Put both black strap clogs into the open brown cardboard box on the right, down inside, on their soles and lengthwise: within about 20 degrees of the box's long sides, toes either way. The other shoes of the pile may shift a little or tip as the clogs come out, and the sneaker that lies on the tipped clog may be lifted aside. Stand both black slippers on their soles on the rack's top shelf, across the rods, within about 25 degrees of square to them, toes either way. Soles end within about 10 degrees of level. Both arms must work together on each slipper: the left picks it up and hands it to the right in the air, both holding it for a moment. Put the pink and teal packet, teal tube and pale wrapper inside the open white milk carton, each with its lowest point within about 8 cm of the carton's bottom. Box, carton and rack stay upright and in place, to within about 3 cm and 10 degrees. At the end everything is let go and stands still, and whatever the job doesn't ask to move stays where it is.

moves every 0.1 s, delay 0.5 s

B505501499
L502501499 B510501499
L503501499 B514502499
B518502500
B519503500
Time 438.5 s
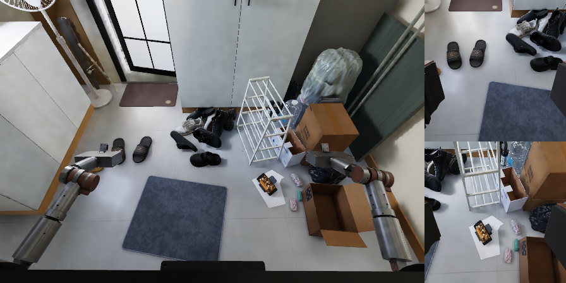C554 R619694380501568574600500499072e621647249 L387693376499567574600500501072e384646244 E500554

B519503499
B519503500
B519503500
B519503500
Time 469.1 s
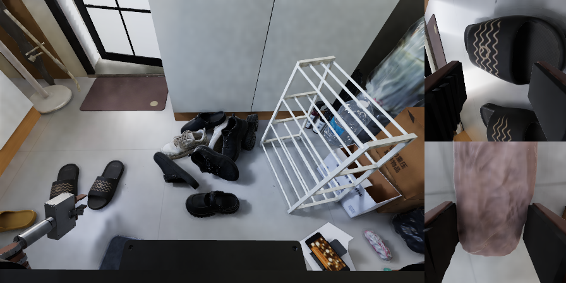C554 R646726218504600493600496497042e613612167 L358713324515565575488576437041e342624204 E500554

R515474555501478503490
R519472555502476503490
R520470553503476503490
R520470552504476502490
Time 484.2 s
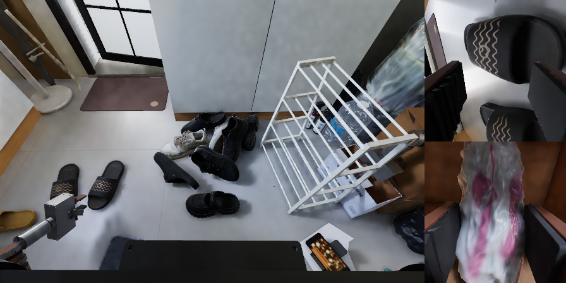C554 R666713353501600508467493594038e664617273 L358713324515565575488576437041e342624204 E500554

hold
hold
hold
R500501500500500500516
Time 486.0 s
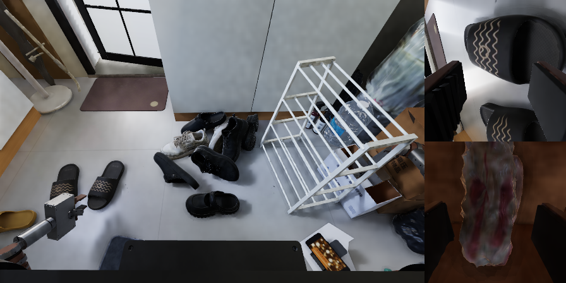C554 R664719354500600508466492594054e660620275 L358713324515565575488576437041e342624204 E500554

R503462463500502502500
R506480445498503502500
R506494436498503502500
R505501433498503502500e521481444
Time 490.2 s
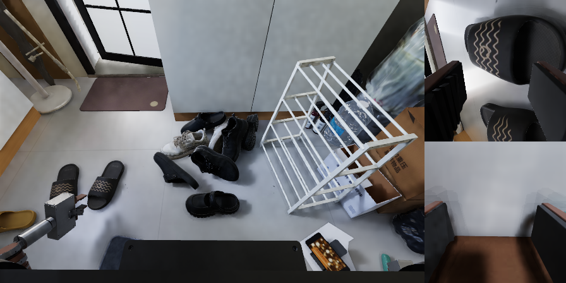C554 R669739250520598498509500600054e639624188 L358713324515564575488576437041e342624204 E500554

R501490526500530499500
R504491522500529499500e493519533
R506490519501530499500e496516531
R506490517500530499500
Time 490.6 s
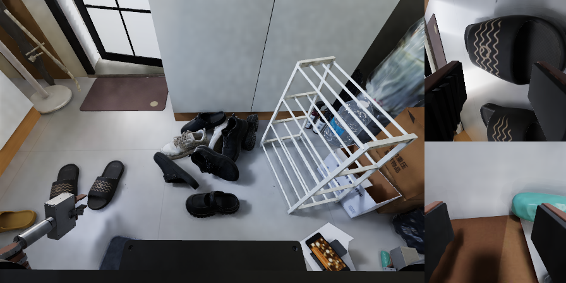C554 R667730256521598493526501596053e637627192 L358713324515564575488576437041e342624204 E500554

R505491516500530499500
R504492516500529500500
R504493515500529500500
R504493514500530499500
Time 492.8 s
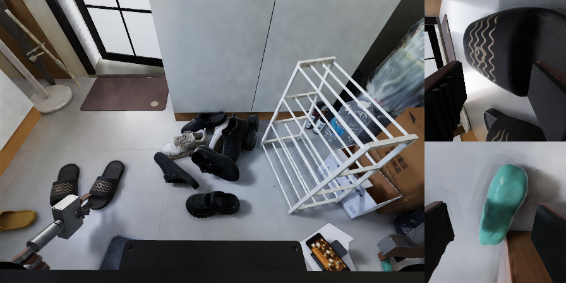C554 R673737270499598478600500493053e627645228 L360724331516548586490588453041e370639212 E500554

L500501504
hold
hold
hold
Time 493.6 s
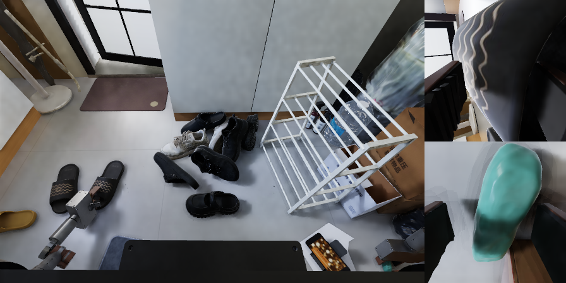C554 R673740268498598478600500492053e628645227 L361729342516538591494593463041e379646231 E500554

R500500500500500500473 L500501499499500500478
R500500500500500500473 L500500500499500500479
L500500500500500500479
hold
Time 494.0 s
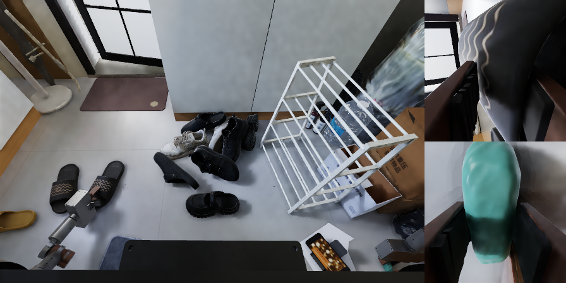C554 R673740268498598478600500492028e628645227 L361728343516536592493593465023e379646231 E500554

hold
hold
hold
R500489501 L499489498505500499490
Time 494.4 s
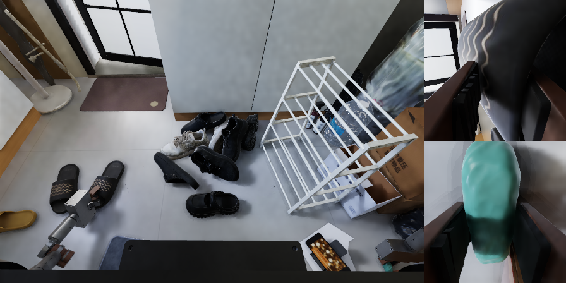C554 R673740268498598478600500492027e628645227 L361728343516536592493593464022e379646231 E500554

R500478502 L499477496510500498490
R499465508501494500490 L503466495513501497481
R497455514501489500490 L508456494514502497485
R495454522503480500490e521491488 L521453497510506497486
R492455528504472501490e526488489 L534452499506510497487
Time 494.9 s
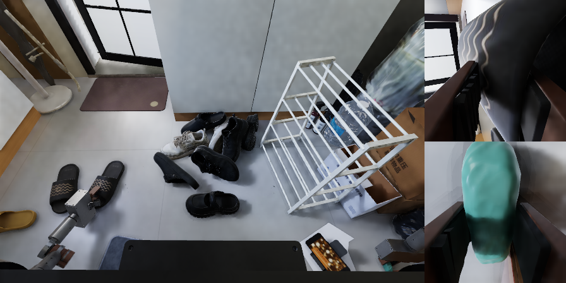C554 R672738269498598478600500492027e629644226 L361726343517533593494594468020e379645230 E500554

R492456529504470500490 L540452500504511498487
R493457531505471500490 L543455500504511498490
R495458532505471501490 L545456500504512498490
R497460534505470500490 L546457500504513498490e485493483
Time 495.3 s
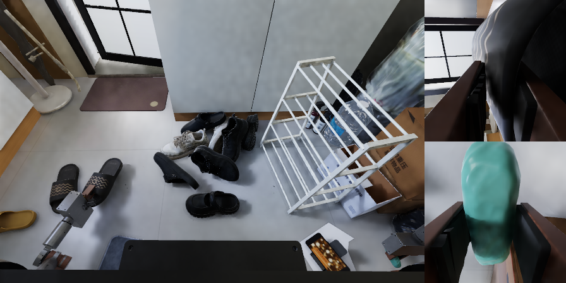C554 R671720275501598481600501510027e633642223 L364709340521516596498599484014e381644223 E500554

R499464538505471500490 L548458500504513498490e483494488
R499467541505471500490 L549460501504513498490
R501473545505471500490 L550460502504513499490
R502477549505471500490 L550461502504513499490
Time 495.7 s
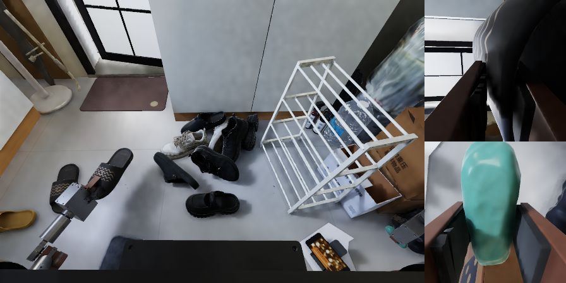C554 R667701289507599490585500553027e644637222 L383689341538510592500599489013e379642213 E500554

R502483551505471500490 L551463502504513499490
R501487553506471500490 L552464503504512499490
R501491554506472500490e522480533 L553464503504512499490
R500495554505472500490e519479534 L554464503504513499490
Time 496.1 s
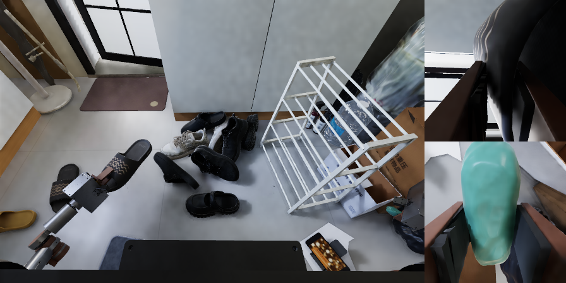C554 R667687306508600501552495585027e657631230 L405671342556504583502600494013e374640210 E500554

R499497551505472499490 L554465504504513500490
R498499548505474499490 L554466504504512500490e482505538
R498500534504482500490 L554466504504512500490
R498499523503488500490 L555467504503512500490
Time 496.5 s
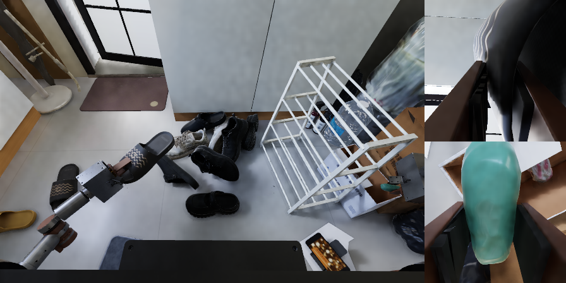C554 R667681329505599513509487599027e666624244 L428656342571499571504600498013e368641215 E500554

R499500511501494500490 L555466505503511500490
R500499503 L555466505503511500490
L555467504503510501490
L555467505503510501490
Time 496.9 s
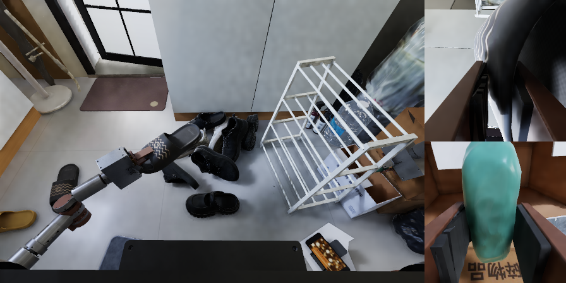C554 R666681349499598521472480594027e671618256 L451642344582495557505600501012e362643231 E500554

L555466504503510501490
L554466504503509501490
L555467503503509501490
L555466504502508501490
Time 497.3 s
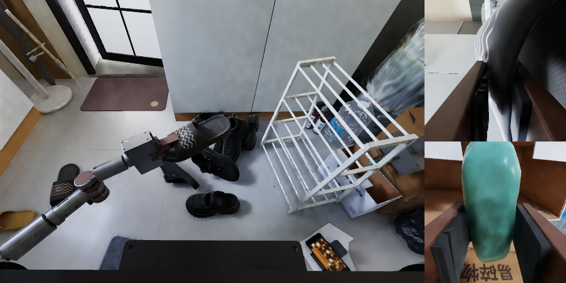C554 R667681351498598522467479592027e671617258 L475628346590495543505600503011e361642256 E500554

L555466503501507501490
L555465502502506501490
L554466501502506502490
L554466500501506502490
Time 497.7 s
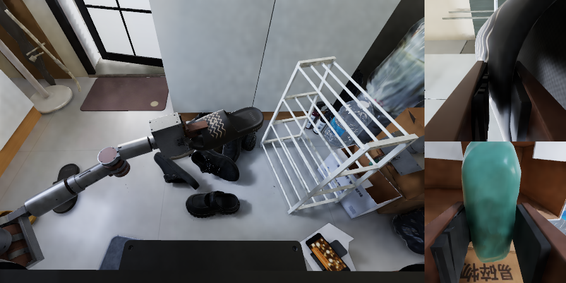C554 R667681351498598522467479592027e671617258 L498615348595495531504600504011e366635284 E500554

L555465499501504502490
L555465498500503502491
L554466496500503502491
L554465495500502502491e549452520
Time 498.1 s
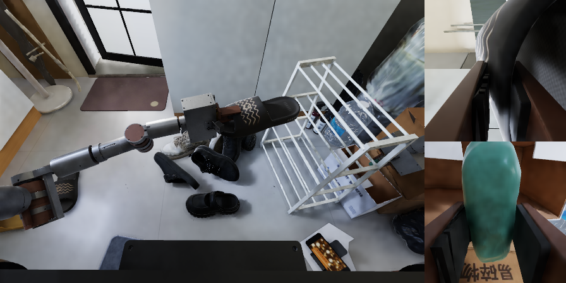C554 R667681351498598522467479592027e671617258 L522601350598497522502600504011e380620308 E500554

L552467492500501502491
L550469492499500502491
R499498499 L537476492
L524481494500500502491
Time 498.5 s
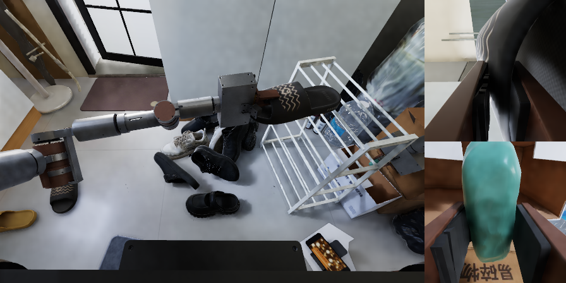C554 R667681351498598522467479592027e671617258 L546587350598500518500600501010e398599324 E500554

R501505500 L512491497
R500506500 L503495498
R500504500
R500503500
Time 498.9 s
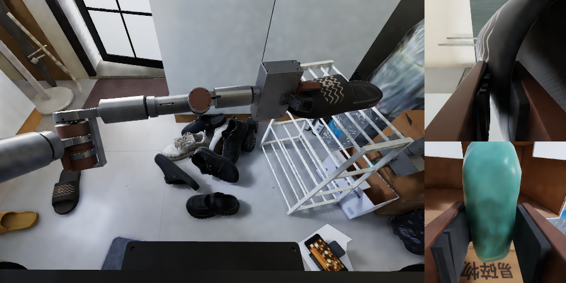C554 R670684356498598521466479592027e674618264 L570580351599502516498600499010e419588331 E500554

hold
hold
Le500503499
Le500504498
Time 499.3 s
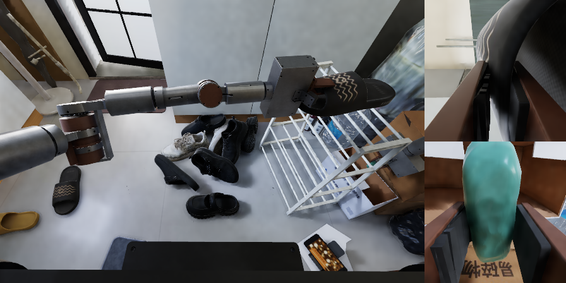C554 R670686357498598522467479592027e673619264 L572580351598505517496600498010e423584331 E500554

hold
hold
hold
hold
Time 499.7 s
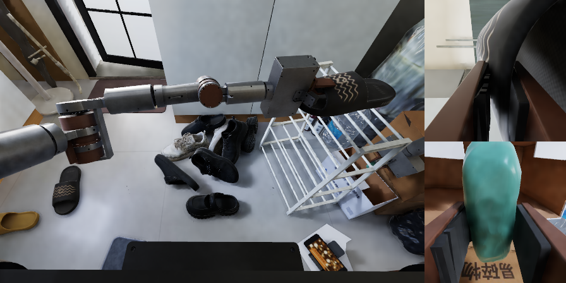C554 R670686357498598522467479592027e673619264 L572579352598505517495600499010e423583331 E500554

hold
hold
hold
hold
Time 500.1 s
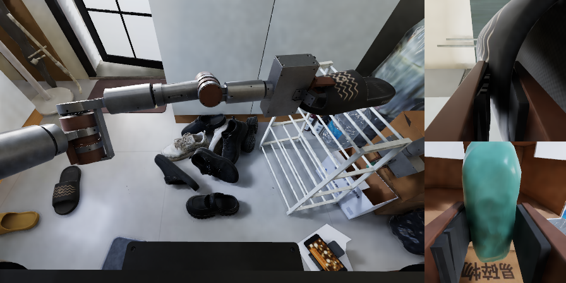C554 R670686357498598522466479592027e673619264 L572580351598505517495600499010e423583331 E500554

hold
R498508503501500500490
R496518507502500501490
R494529510503500502490
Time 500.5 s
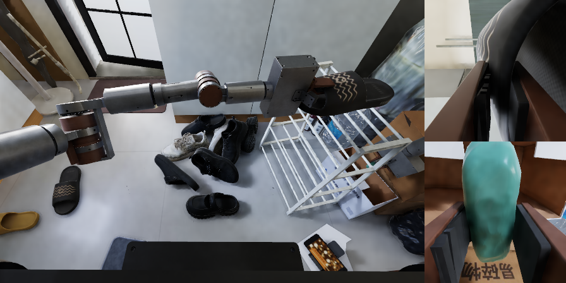C554 R670686357498598522466479592027e673619264 L572580352598505517495600499010e423583331 E500554

R492537513503500502490
R493538511503500502490
R495537511504500502490
R496536510503500502490
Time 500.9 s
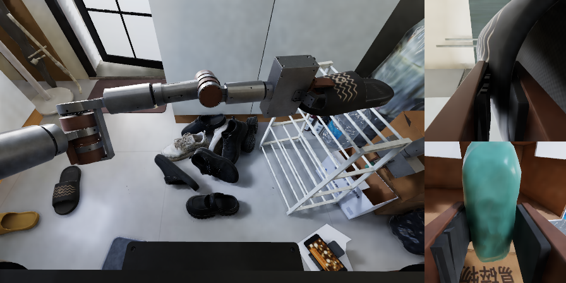C554 R669690358498597523466477591027e671621264 L572580352598505517495600499010e423583331 E500554

R496535510502501502490
R497533511
R498531511
R497527512
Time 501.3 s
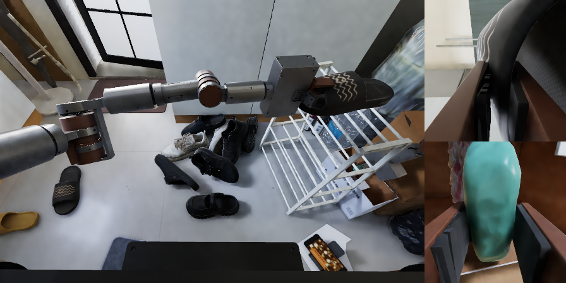C554 R668707364495596529467471590027e663627267 L572580352598505517495600499010e423583331 E500554

R496525511
R497523508
R498521506
R498519503
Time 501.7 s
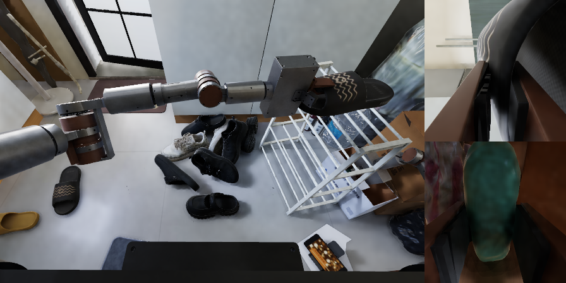C554 R667722368494595531468469589027e655630273 L572580352598505517495600499010e423583331 E500554

R498517502
R499509501
R498501501
hold
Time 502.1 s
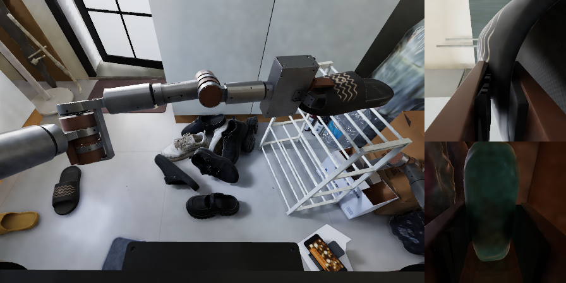C554 R667733371494595531467469589027e649631281 L572580352598505517495600499009e423583331 E500554

hold
hold
hold
R500500500500500500515
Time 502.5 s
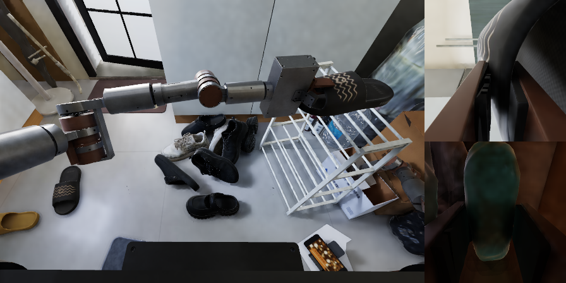C554 R666737371494595531468469589027e646630286 L572580352598505517495600499009e423583331 E500554

R501500500500500500515
R500499500500500500507
hold
hold
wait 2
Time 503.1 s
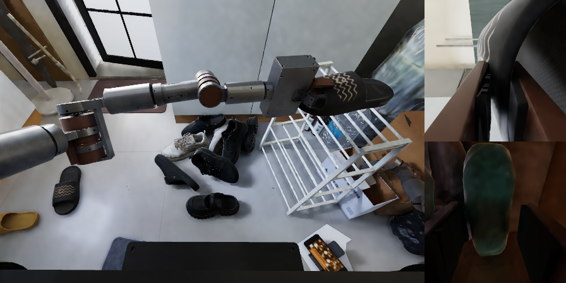C554 R666737372494595531468469589043e646630286 L572580352598505517495600499009e423583331 E500554

hold
hold
R500489500
R501479499
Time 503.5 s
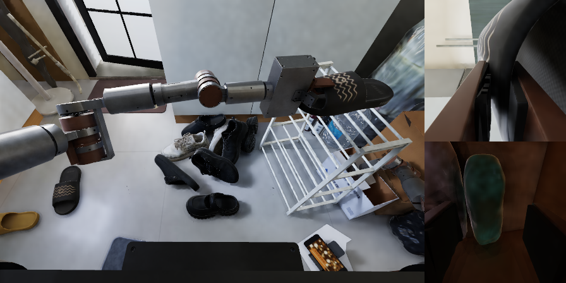C554 R665737372494595531468469589042e647631284 L572580352598505517495600499009e423583331 E500554

R503468492
R504459487
R505454483
R503451482
R504452484498499498500
R505454486496499497500
R504464492497499498500
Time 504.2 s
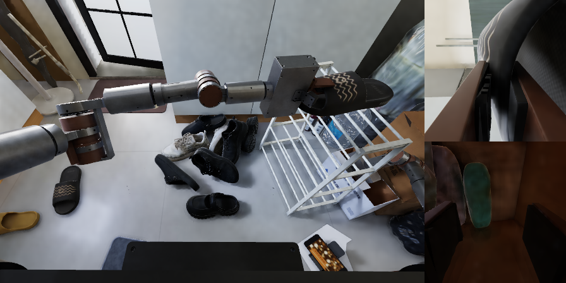C554 R665723370493595531468469589042e654630276 L572580352598505517495600499009e423583331 E500554

R503475495e516487498
R502488497e510491498
R501498499
hold
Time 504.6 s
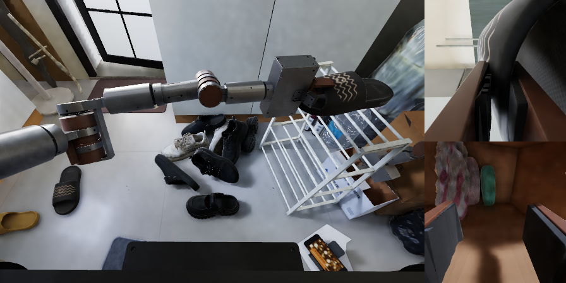C554 R666702363495596528467472590042e664626266 L572580351598505517495600499009e423583331 E500554

hold
hold
R500488496499502501524
R500477493498503502524
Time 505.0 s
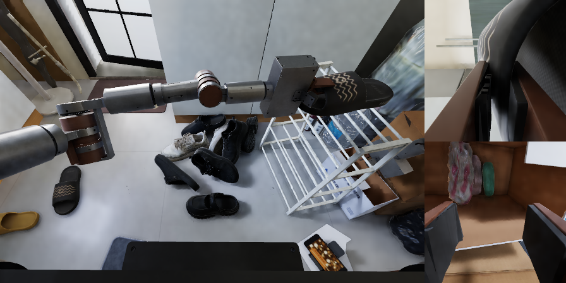C554 R667695362495596527466473590042e670622265 L572580352598505517495600499009e423583331 E500554

R500463486495509508505
R498451479491516514500
R497445481490518517500
R496443484490519519500
R494443489489519520500
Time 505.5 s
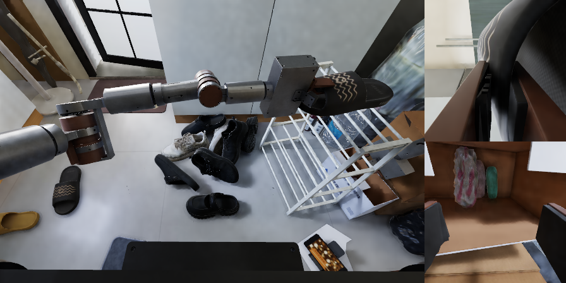C554 R667691360494597525469474591066e671621265 L572580351598505517495600499009e423583331 E500554

R492442493489518521500
R490442499489517521500
R489443503488517521500
R488445507488517521500
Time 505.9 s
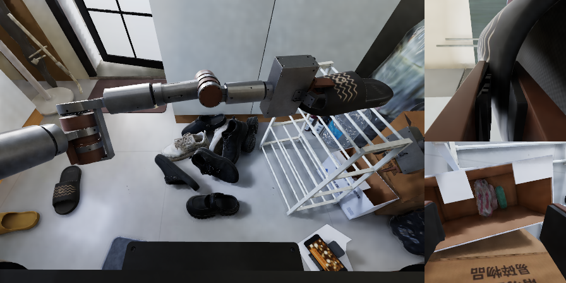C554 R664668351473595514501486599066e676616267 L572580352598505517495600499009e423583331 E500554

R487448509487516522500
R486451510487515522500e501485521
R485454511486514522500e501487516
R484460509484513521500
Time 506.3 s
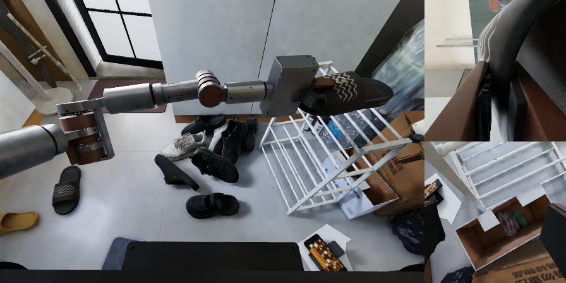C554 R660643348446584507530511595066e677610275 L572580352598505517495600499009e423583331 E500554

R483462509485513521500
R482465506484514521500
R481469504483513521500e493512497
R480472501483513521500e493517488
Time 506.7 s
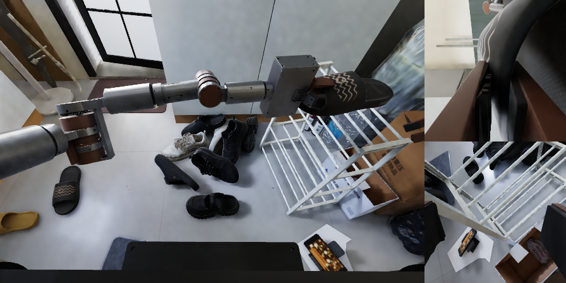C554 R654622352422563507542544579066e676607284 L572580352598505517495600499009e423583331 E500554

R480476497482513520500
R478477495482513519500
R476478493481513519500
R476480491482513518500
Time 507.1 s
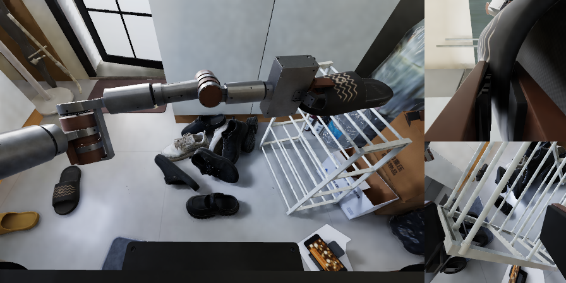C554 R645605355407536512536575555066e671610288 L572580352598505517495600499009e423583331 E500554

R477482489483512517500e479530470
R483487491488509512500e488520472
R488494493492506507500
R494497496496503504500
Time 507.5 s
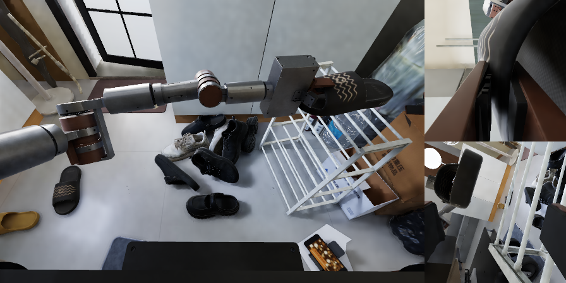C554 R636594353404513525519596522066e664620282 L572580352598505517495600499009e423583331 E500554

R499500498
hold
hold
R491502505
